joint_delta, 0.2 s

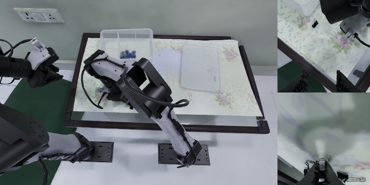R joints 49 136 105 -85 3 -24, 228 56 17, -25 -36 -90, 94 -31 -13, 9. L joints 39 89 81 -84 35 93, 260 291 203, 33 -46 -82, -81 -59 0, 36. Camera 6 -13 662, 38 1 -93, 3 -100 0

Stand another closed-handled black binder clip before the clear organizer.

R493455528459504494495 L500500500500500500501
